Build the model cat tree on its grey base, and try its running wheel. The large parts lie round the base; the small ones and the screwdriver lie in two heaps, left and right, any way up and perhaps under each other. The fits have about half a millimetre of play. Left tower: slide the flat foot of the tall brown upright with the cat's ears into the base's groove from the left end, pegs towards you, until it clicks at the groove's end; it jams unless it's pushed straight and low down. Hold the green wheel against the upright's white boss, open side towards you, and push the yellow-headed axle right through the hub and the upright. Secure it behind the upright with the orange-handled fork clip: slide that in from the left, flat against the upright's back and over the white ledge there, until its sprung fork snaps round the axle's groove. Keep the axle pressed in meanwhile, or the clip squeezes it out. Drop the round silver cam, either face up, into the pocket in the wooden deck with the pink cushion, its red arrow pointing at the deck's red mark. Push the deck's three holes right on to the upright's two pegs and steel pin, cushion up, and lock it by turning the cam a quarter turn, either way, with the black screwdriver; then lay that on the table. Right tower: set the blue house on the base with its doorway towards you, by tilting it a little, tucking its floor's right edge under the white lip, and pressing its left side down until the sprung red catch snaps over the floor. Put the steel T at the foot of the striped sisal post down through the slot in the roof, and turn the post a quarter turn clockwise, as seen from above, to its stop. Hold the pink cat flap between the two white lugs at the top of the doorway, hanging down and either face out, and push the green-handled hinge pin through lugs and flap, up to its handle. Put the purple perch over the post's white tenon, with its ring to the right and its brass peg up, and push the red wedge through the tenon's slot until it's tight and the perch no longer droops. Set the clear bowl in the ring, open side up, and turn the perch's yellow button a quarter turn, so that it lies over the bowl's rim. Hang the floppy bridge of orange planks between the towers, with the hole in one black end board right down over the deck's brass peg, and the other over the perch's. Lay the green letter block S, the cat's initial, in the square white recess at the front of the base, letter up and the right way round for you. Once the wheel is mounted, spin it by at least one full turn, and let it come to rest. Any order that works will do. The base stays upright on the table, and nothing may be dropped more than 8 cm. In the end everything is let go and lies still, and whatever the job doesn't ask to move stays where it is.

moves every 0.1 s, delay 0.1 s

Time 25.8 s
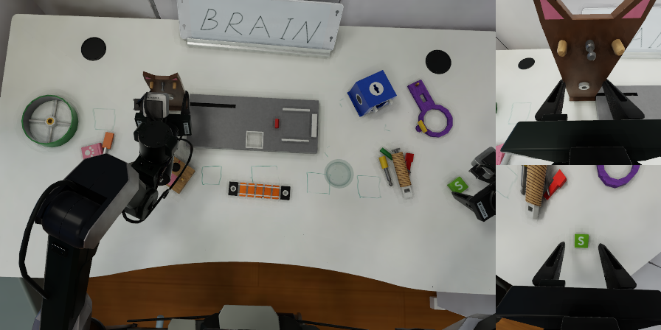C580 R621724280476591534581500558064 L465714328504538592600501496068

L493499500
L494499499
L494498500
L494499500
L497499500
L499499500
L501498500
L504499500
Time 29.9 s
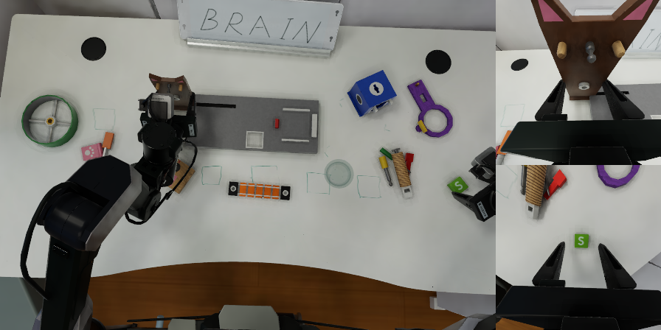C580 R621724280476591534581500558064 L469714327507538592600499492068

L489501502500497502490
L490501501500497501490
L490501501500497501490
L493501501
L495500501
L495501501
L495501501
L495501501
L495501501
L496501500
hold
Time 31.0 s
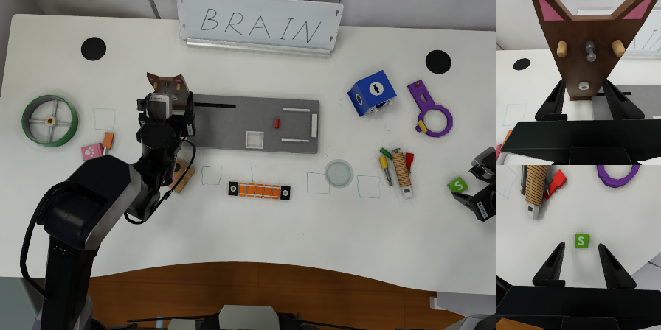C580 R621724280476591534581500558064 L468714327506537593600499494068

L503501499
L503500499
L503501499
L503501499
L503500499
L502501499
hold
L504500500
L507500500
L509500500
L511500501
L511500500
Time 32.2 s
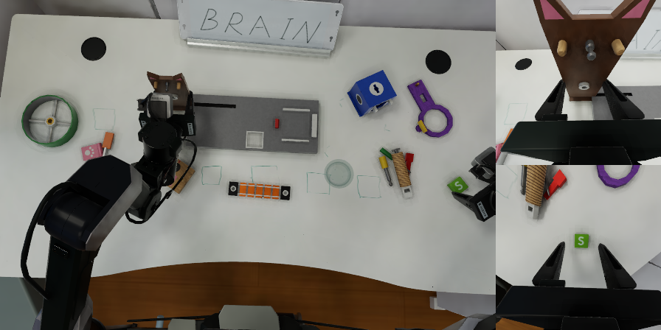C580 R621724280476591534581500558064 L468714327504537593600500495068

L510500500
L507500500
L505500500
L503500500
L502500500
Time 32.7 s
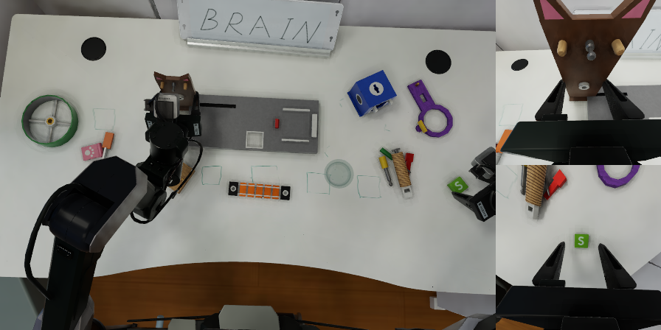C580 R621724280476591534581500558064 L471714327505537593600500495068

L502500500
L502500500
hold
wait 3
L500500500500501500521
L500500500500501500522
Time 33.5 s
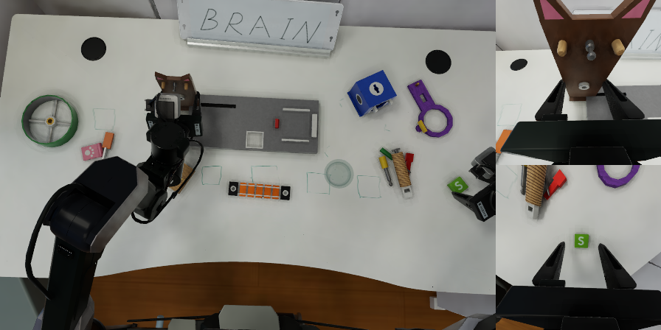C580 R621724280476591534581500558064 L472714327505537593600500494069

L499500500500500500517
hold
hold
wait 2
L500512498498503500500
L500523496497506500500
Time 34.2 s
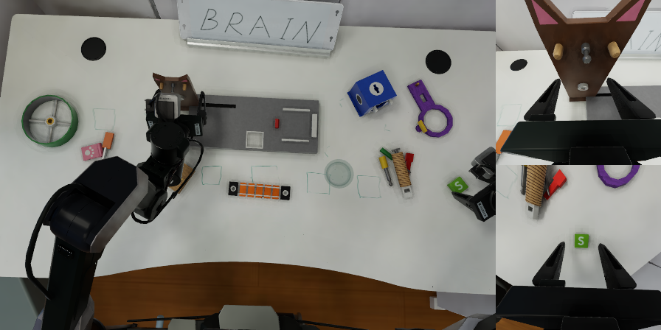C580 R621724280476591534581500558064 L472714327507537593600499493087

L498536496497503500500
L495545497
L497536498
L507522498
L517508499
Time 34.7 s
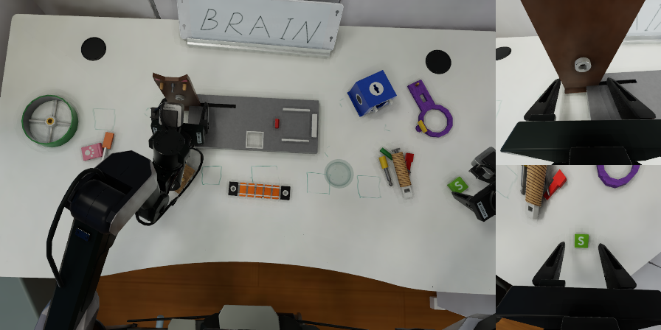C580 R621724280476591534581500558064 L472727326510540591599499489087

L525500500
L529499499
L529500498
L527501498
L518502499
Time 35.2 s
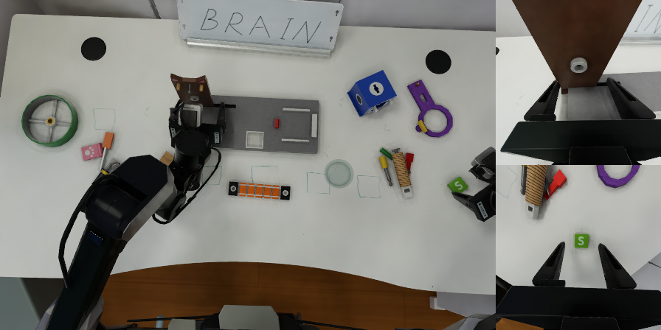C580 R621724280476591534581500558064 L482726326510539592600499490087

L516502499
L514502499
L516501499
L514501498
L511501499
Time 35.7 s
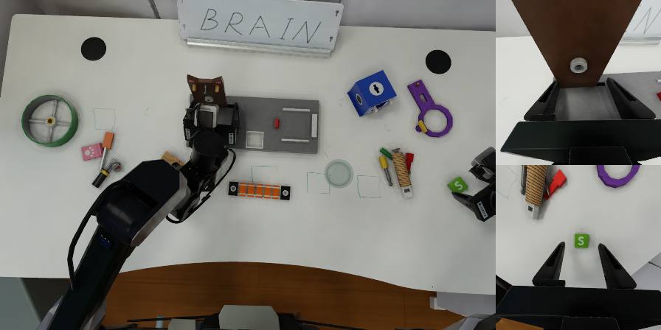C580 R621724280476591534581500558064 L489726326510539592599499490087

L510502499
L507502499
L507502499
L508501499
L510501499
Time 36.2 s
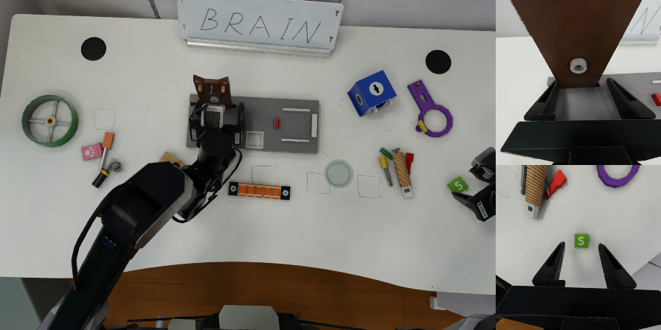C580 R621724280476591534581500558064 L492726326509539592600499491088

L509501498
L506502498
L502502499
L502502499
L502502499
L502502499
L502501499
L502501499
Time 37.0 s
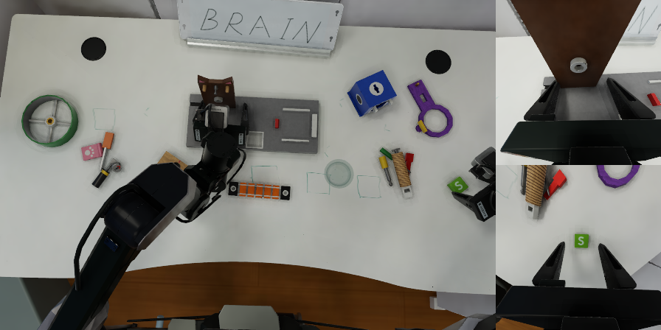C580 R621724280476591534581500558064 L494726325509539592600499490088

hold
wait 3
R498510501500499501487 L497499495
R497520503499499501487 L492498490
R497522501498500501493 L492490479
R496519499 L491480473
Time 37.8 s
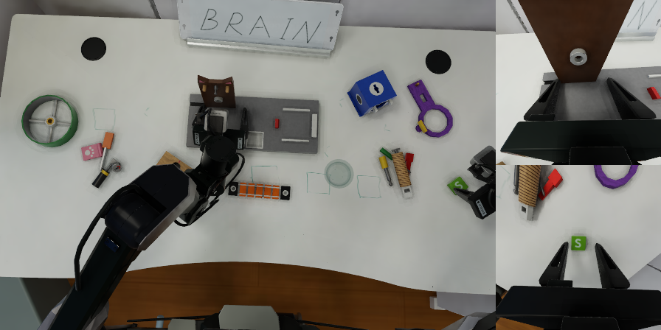C580 R622727281476590535581499559052 L493728322511540591599499489088

R498514499 L493473473
R499509499 L480474484501503500500
R499505499 L467478493500507501500
R499502499 L454480499500506501500
R499502499 L450483501500505501500
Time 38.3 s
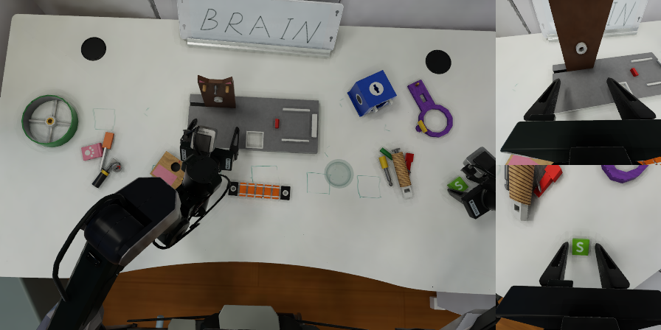C580 R621731281475591534581500559052 L488721312520542588598499478088

R499502499 L452486499500506502500
L451487499499506502500
L465490501
R500501499500500500460 L464490501500502501500
R500501500500500500460 L463492498500507502500
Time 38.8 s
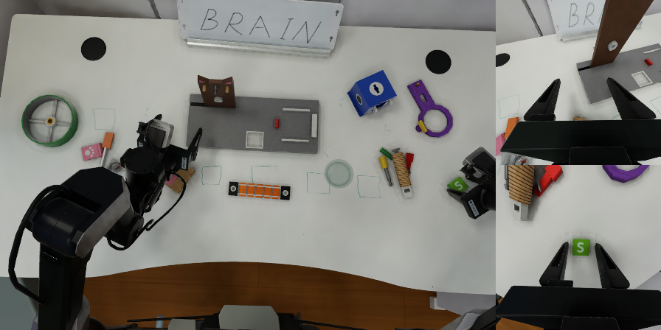C580 R621732281475591534581500559045 L471717311531545583594500465088

R500500500500500500462 L451492498499506502500
R500500500500500500472 L464492501
R500500500500500500472 L464493500500501501460
R500500500500500500472 L463495497500507502460
L451496498499506503465
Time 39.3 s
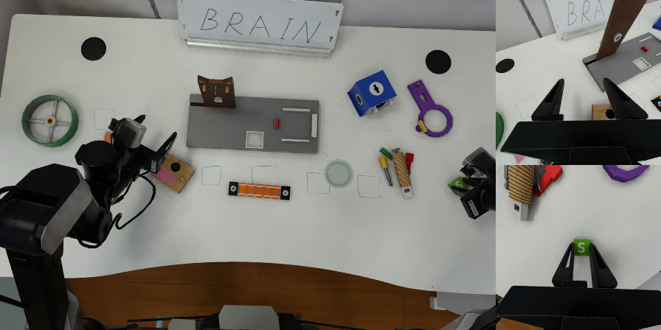C580 R621732281475591534581500559029 L459716310544547577587500450064

L463495501500501502484
L465495501500501501494
L464496498500506502500
L451497499499506502500
L465495502
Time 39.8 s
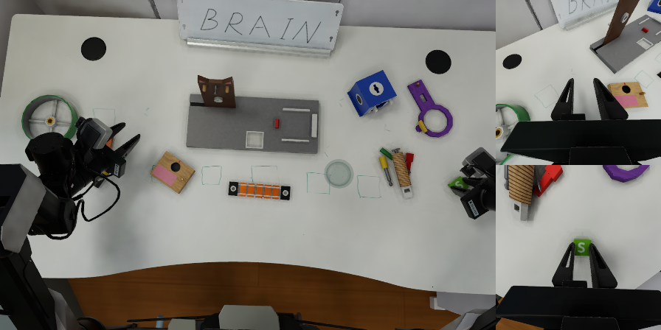C580 R621732281475591534581500559029 L444717307553551567578500438039

L465496502500501502500
L464498498500506503500
L452499498499506503500
L465497501
R500495500 L466499501499502501500
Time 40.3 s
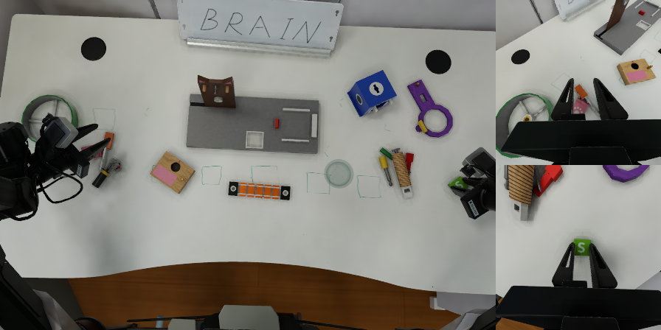C580 R621732281475591534581500559029 L429717307560553560570500429039

R500490500 L464502497499507502500
R500488500 L456504498498505502500
R502488503 L466504499
R502489503 L473506498498501501500
R501490502 L476507497499504501500
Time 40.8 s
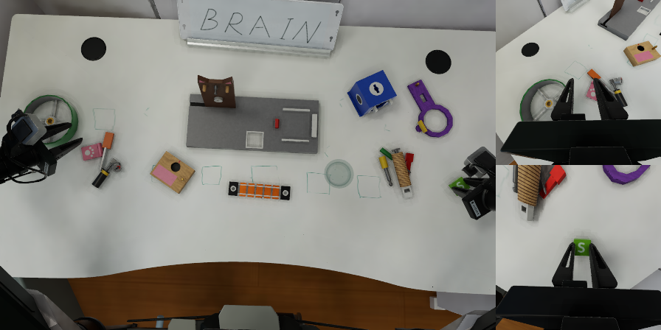C580 R620729281474591533581502558029 L416718306565555552562501421039

R501491501 L477506499498503501500
R501492501 L478507498
R501493502 L482505498499501501500
R501493502 L485504497
R501494501 L486504498499500500500
